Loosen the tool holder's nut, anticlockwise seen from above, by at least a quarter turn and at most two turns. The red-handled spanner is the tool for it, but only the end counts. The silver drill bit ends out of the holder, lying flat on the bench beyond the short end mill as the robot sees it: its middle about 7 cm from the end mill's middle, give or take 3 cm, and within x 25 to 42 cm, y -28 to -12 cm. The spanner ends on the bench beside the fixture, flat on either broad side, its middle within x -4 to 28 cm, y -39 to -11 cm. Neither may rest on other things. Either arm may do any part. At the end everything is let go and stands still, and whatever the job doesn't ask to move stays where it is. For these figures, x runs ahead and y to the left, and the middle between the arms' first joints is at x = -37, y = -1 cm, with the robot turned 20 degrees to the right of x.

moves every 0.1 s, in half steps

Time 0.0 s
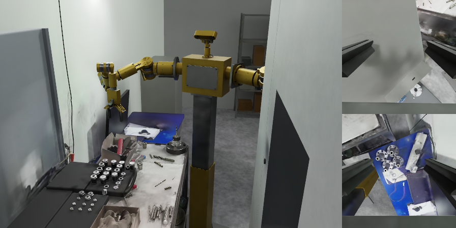C520 R401689733500600502412499548092e384636778 L649610661462564433443541572091e704592773

R502500487497500499500e503500496
R508494455491496496500e509498484
R515490413485494492500e519498467
R521486373480492488500e530496450
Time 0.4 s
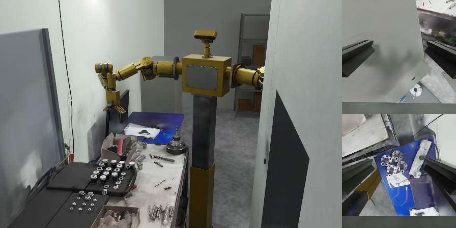C520 R402689720503600495411505545092e387637774 L649610661462564433443541572091e704592773

R526480348476488488500e541492437
R527478334474484489500e549488431
R527478329474482493500e558480426
R530482335477480499500e566474424
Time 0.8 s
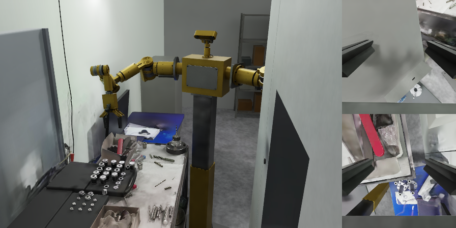C520 R406687686509597479407516532092e397634760 L649610661462564433443541572091e704592773

R533488349481474503500e573468425
R537496365486472507500e576462430
R543502384490470512500e576460439
R546506408494468514500e572460448
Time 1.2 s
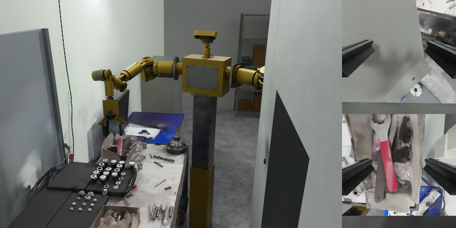C520 R411689660506596472401510510092e412627747 L649610661462564433443541572091e704592773

R547506427496468514500e566464458
R542506446498472513500e554470469
R535504463498478510500e539476479
R523500479499488507500e522486491
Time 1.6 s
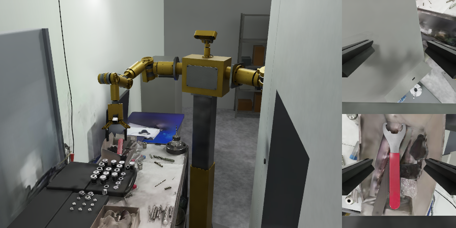C520 R418691651503596472400501492092e423621741 L649610661462564433443541572091e704592773

R511496492e507494496
R504494495
R498494496
R498494496
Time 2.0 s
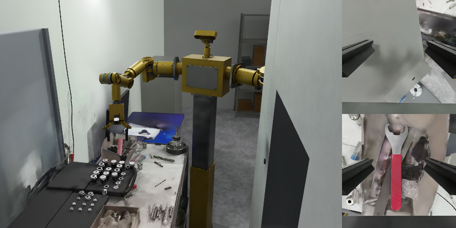C520 R419691650502596472400500491092e424621740 L649610661462564433443541572091e704592773

R498494496
R499494498
R499496498
hold
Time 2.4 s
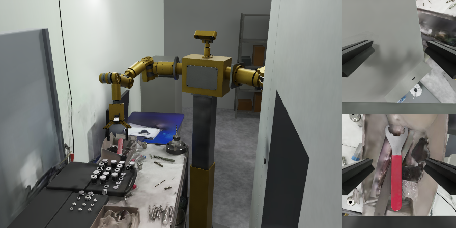C520 R419690650502596472400500491092e424620740 L649610661462564433443541572091e704592773

hold
hold
hold
R502508504499500498460
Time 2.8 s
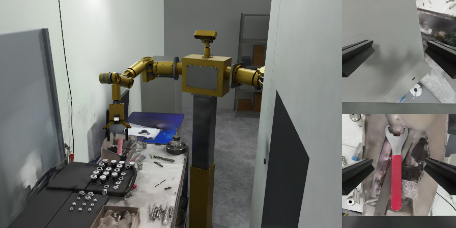C520 R419690650503596471400500491087e424621740 L649610661462564433443541572091e704592773

R503514505499500498460
R501520506500500500461
R503518505501500502481
R501516506
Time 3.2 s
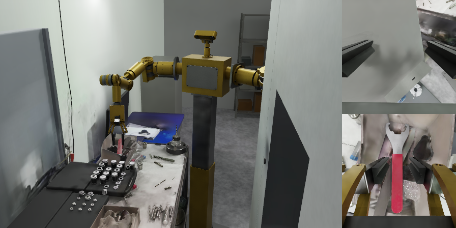C520 R419693650503596471400500491041e423625741 L649610661462564433443541572091e704592773

R503514505
R503512505
R501512506
R500510504
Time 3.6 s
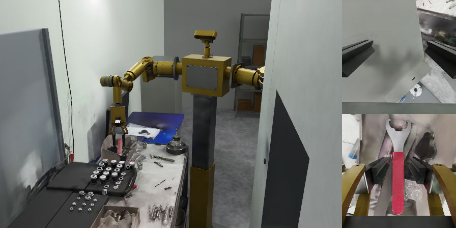C520 R420695651503596471400500491041e422627742 L649610661462564433443541572091e704592773

R501510502
R501508502
R501506502
R498506501
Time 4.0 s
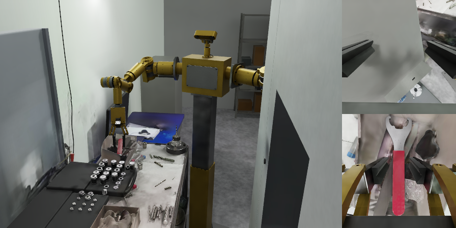C520 R420697652503596472400500491041e422629742 L649610661462564433443541572091e704592773

R498508501
R501508502
R501506502
R500506500
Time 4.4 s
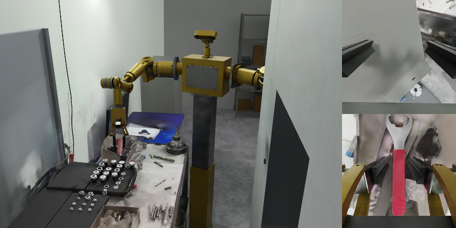C520 R420698652503596472400500491041e422630742 L649610661462564433443541572091e704592773

R500506500
R500506500
R500504500
R500504500
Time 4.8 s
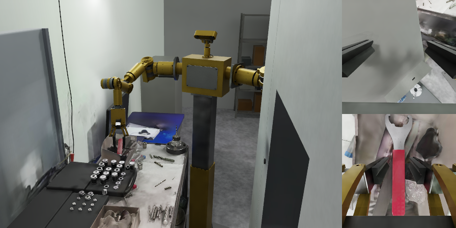C520 R420699652503596471400500491041e422630742 L649610661462564433443541572091e704592773

R500506500
R500506500
R499506503
R500504500
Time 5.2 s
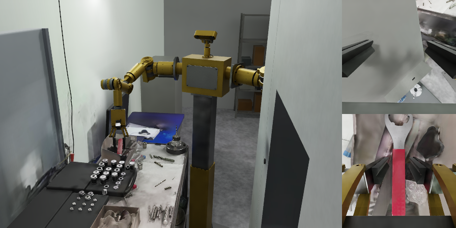C520 R420700652503596472400500491041e422631742 L649610661462564433443541572091e704592773

hold
hold
hold
hold
R501506502499500498500
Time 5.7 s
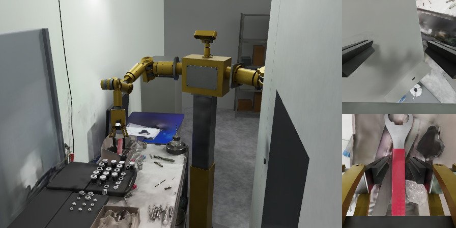C520 R420700652503596471400500491041e422631743 L649610661462564433443541572091e704592773

R501512502
R499516503
R499516503
R500510500500502500496
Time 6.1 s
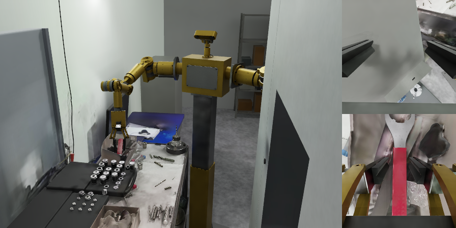C520 R421703652503596471400501491041e422633743 L649610661462564433443541572091e704592773

R500508500
R500504500500500500460
R501502502500500500462
R501502502500500500472
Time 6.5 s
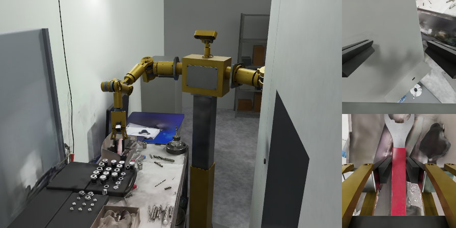C520 R421703652503595470400501491028e422634743 L649610661462564433443541572091e704592773

R498502501500500500472
R498500501500500500472
R500490500
R500480500
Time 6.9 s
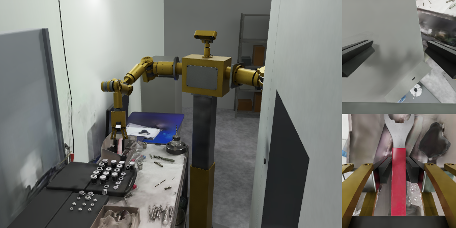C520 R420703652503596471400501491028e422632743 L649610661462564433443541572091e704592773

R500442500
R499406498
R504392495
R511394494
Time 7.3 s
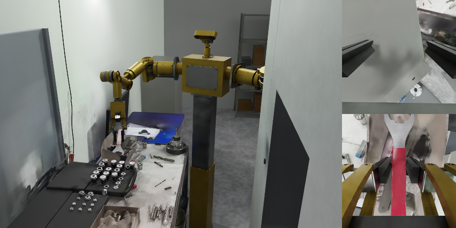C520 R420686653503596472400500491028e422623741 L649610661462564433443541572091e704592773

R535402497
R557406501
R540444499
R513480495
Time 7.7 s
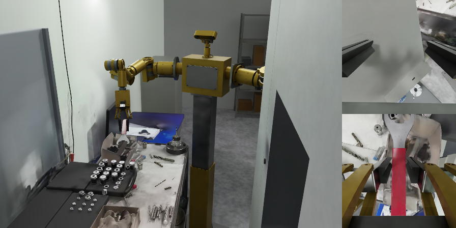C520 R428672653503596471400501491028e426614739 L649610661462564433443541572091e704592773

hold
hold
hold
hold
R506502499500496500490e500502500
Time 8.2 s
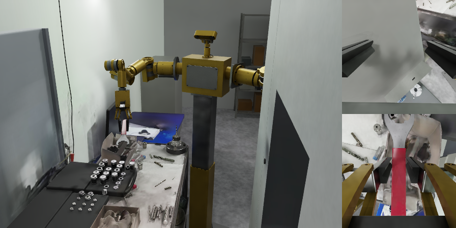C520 R428672653503596471400501491028e426615739 L649610661462564433443541572091e704592773

R528512497500482500490e500508500
R555526493497466499490e501516502
R579538495496452497490e501524502
R594548502496442497490e504526503
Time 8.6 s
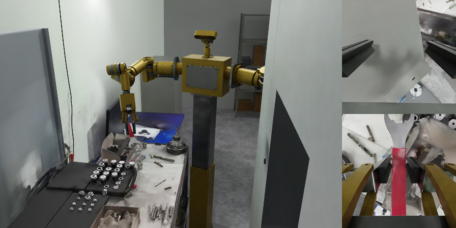C520 R441677652513595471407501462028e426617739 L649610661462564433443541572091e704592773

R607552509495436496490e504528503
R614554514494434494490e504528503
R613552521494436492490e502528504
R608548529491440491490e501530506
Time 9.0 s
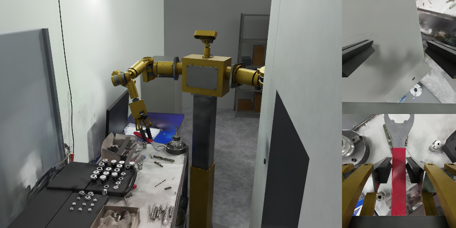C520 R466687655531592476436502423028e427622740 L649610661462564433443541572091e704592773

R596542531490448490490e498530505
R579534529493458490490e500524504
R557524522495470491490e502514504
R534514513497482495490e501510502
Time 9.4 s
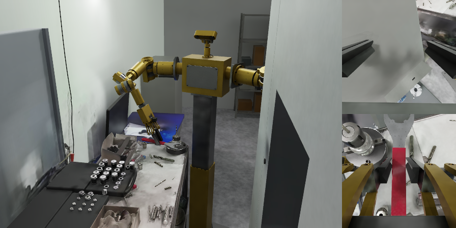C520 R480693660544588482461501408028e427627741 L649610661462564433443541572091e704592773

R511508508e499506503
R504502503
hold
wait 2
R500512500500502500490
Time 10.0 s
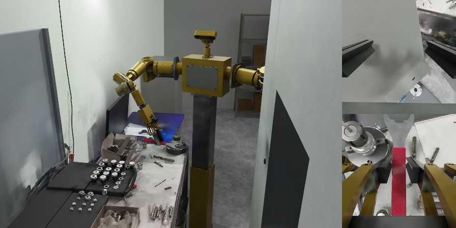C520 R482694660544588482462500407028e427628741 L649610661462564433443541572091e704592773

R502524499
R502530504500504500490
R502530504
R502532504500502500490
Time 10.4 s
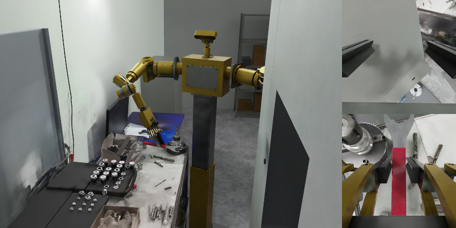C520 R482699660544588481460500408028e426632742 L649610661462564433443541572091e704592773

R501526502
R501524502
R501528502500502500490
R501530502
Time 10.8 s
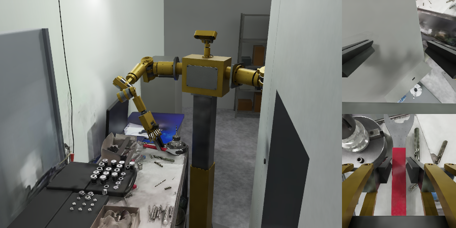C520 R482704660544588480459500409028e426635743 L649610661462564433443541572091e704592773

R499532503
R501530502
R501524502
R501518502
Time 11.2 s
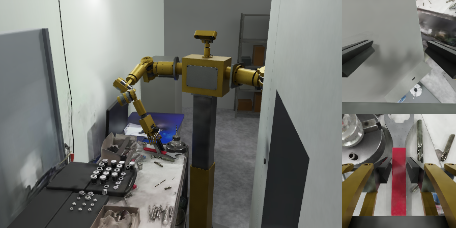C520 R482709660544588480459500409028e426638744 L649610661462564433443541572091e704592773

R500516500
R500512500
R501510502
R501508502
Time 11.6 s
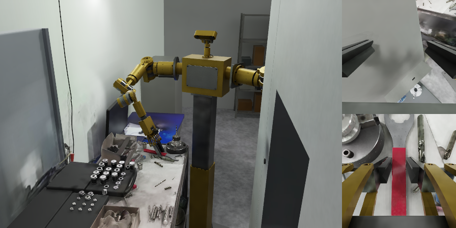C520 R482712660544588480458500409028e426639744 L649610661462564433443541572091e704592773

R500506500
R500504500500502500514
R501502502500502500512
R501502502500500500511
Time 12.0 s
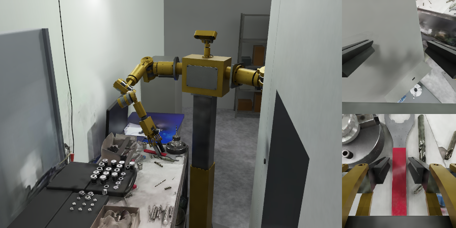C520 R482712660543588480458500409038e426640745 L649610661462564433443541572091e704592773

hold
hold
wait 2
R500466500503506501500
R499434498503510501500
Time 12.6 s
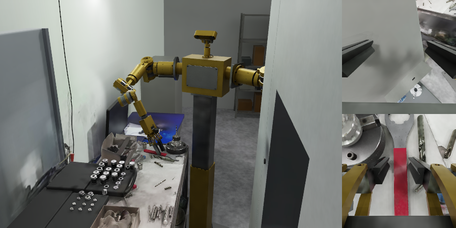C520 R482709661543588480455501411039e426638744 L649610661462564433443541572091e704592773

R501440493502522504500
R504464495506532506500
R506476499507534505500
R509476500507534505500
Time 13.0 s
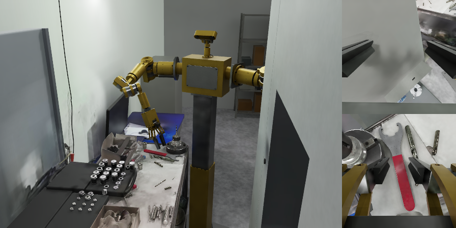C520 R483701660534590475434504425039e426635743 L649610661462564433443541572091e704592773

R509476500507532505506
R511474499505532504506
R511474499505534504505
R511476499507534505500
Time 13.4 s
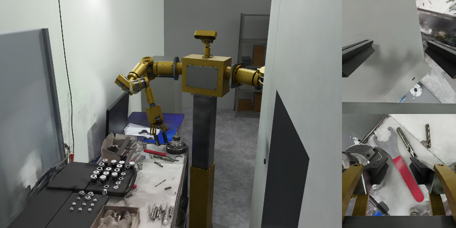C520 R484696660524593472417505445044e430632741 L649610661462564433443541572091e704592773

R512474498507534505500
R515472499507534505500
R513474500507534505500
R513474500507534505500
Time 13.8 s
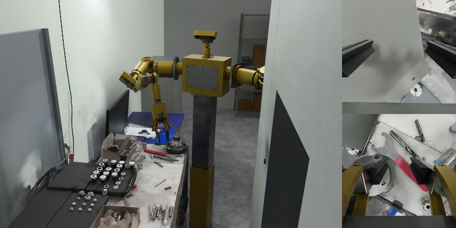C520 R485691660513595473405504470044e439626738 L649610661462564433443541572091e704592773

R514474501507534505505
R517474502506532503505
R517474502506532503505
R515476503507534505500
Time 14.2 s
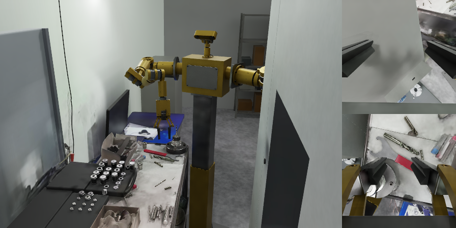C520 R487687661502597477400502496049e450618736 L649610661462564433443541572091e704592773

R526466511506534503506
R534458518508534502506
R551444536507532501512
R570432556506532499510
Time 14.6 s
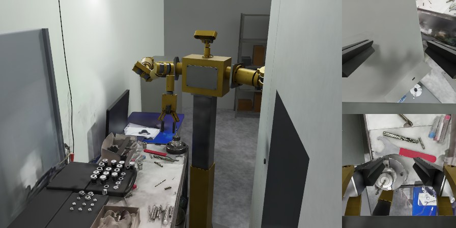C520 R494678667496598483403500524059e463606736 L649610661462564433443541572091e704592773

R572430559506532499515
R573432561506530499510
R547458534504516498506
R518484509
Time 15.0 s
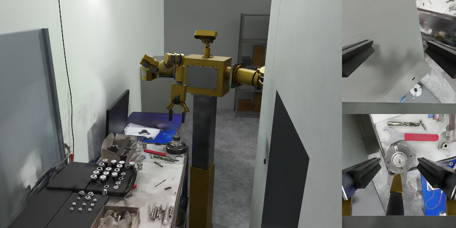C520 R505668676494599488408499540071e474596739 L649610661462564433443541572091e704592773

hold
hold
hold
R500512500498500501491
R500524500498500501491
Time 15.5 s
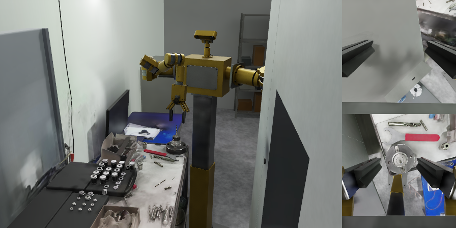C520 R506669676494599487408500540065e473598739 L649610661462564433443541572091e704592773

R498534501500498500494
R499532503
R497532504
R498524501
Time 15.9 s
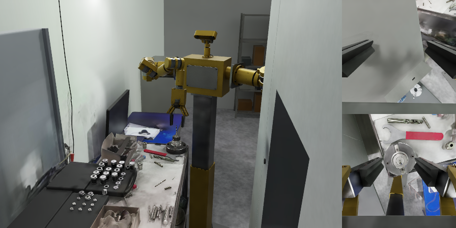C520 R505675676494599487408500539062e470604737 L649610661462564433443541572091e704592773

R498524501
R498526501
R499530503
R501532502
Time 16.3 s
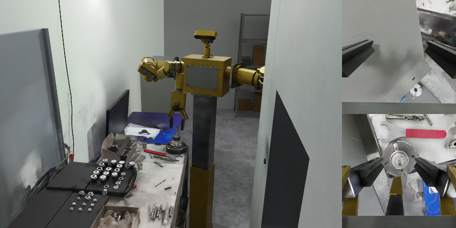C520 R505680677494599487408500539062e469609737 L649610661462564433443541572091e704592773

R500532500
R499522503
R499522503
R500526500
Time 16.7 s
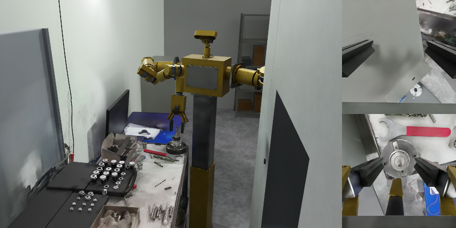C520 R505685677494599487408500539062e468613737 L649610661462564433443541572091e704592773

R500530500e493510499
R498530501
R493530499
R498524501
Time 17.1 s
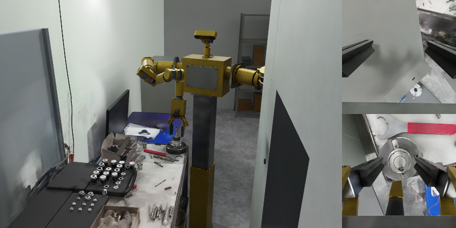C520 R505691677495599487408500539062e467615737 L649610661462564433443541572091e704592773

R499518503
R501514502
R500514500
R500514500
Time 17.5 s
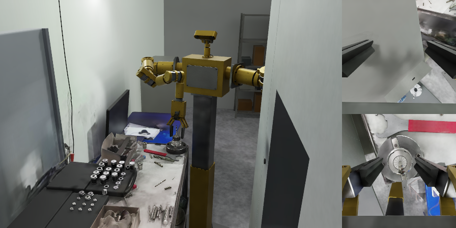C520 R505694677495599487408500539062e466617737 L649610661462564433443541572091e704592773

R500508500500500500460
R498502501500500500460
R498500501500500500460
R501500502500500500460
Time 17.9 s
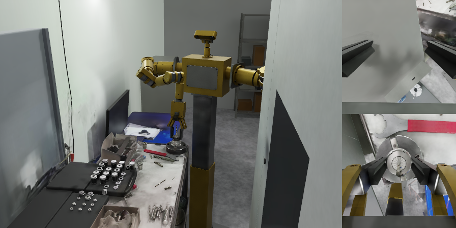C520 R505695677494599487408500539048e466618737 L649610661462564433443541572091e704592773

R500500500500500500460
R502500499500500500460
R500500500500478500490
R500500500500456500490
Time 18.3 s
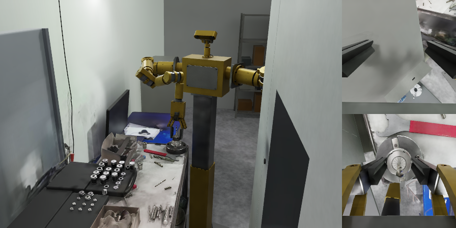C520 R505695677496599486404500528048e464619737 L649610661462564433443541572091e704592773

R500500500500432500490
R499500498501414502490
R496502500501404502490
R497502499500400500490
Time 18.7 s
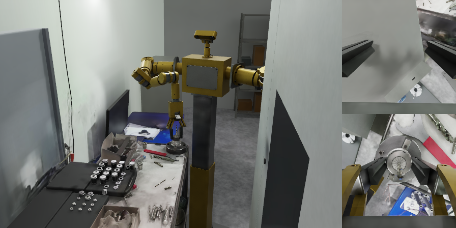C520 R505695677504599487408499461048e458620736 L649610661462564433443541572091e704592773

R497500499500400500490
R497500499500400500490
R497500499500404500490
R498500501502410499490
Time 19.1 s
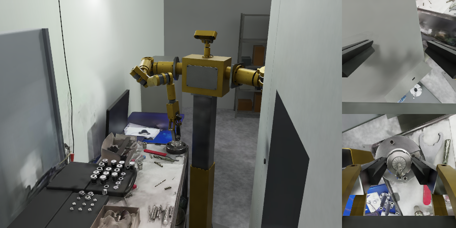C520 R505695677513599494461500408048e456617736 L649610661462564433443541572091e704592773

R500498500502430499490
R503498501500448500490
R503498501500474500515
R503498501500496500515
